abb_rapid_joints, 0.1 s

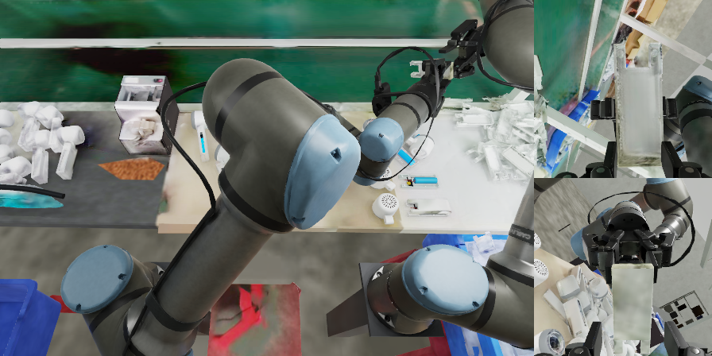R joints -109 -144 -44 -164 130 125, 526 -442 235, -52 85 -8, 39 32 86, 55. L joints -140 -136 -91 42 97 -120, 464 -415 253, 75 -66 -8, 38 32 87, 40. Camera -118 6 753, 51 0 -86, 0 -100 0
T_ROB_R: MoveAbsJ [-109.1,-144.0,-44.3,-163.6,130.1,124.9], vmax, fine, tool0;
T_ROB_R: g_MoveTo 55.3;
T_ROB_L: MoveAbsJ [-140.4,-136.3,-90.6,42.0,97.2,-120.4], vmax, fine, tool0;
T_ROB_L: g_MoveTo 40.3;

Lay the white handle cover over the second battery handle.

T_ROB_R: MoveAbsJ [-108.7,-142.6,-46.8,-162.3,130.5,125.0], vmax, fine, tool0;
T_ROB_L: MoveAbsJ [-140.4,-136.3,-90.6,42.0,97.2,-120.5], vmax, fine, tool0;
T_ROB_L: g_MoveTo 0.5;
